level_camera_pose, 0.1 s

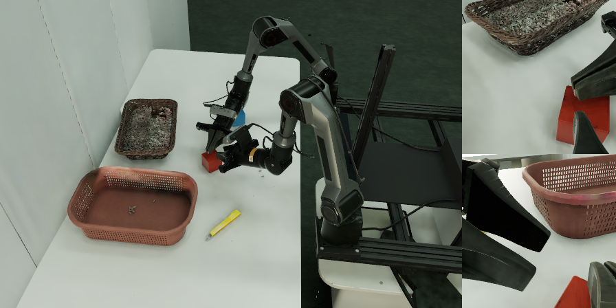R -61 887 967, -41 25 -88, -90 2 43, 2. L -17 870 930, -69 42 59, 65 0 76, 30. Camera 968, 1 69 73, 100 -1 0
R485722492459525412410502543002 L496717483431542559565500576030

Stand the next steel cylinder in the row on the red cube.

R485723492460524412409502542000 L496720483431544558564500576030
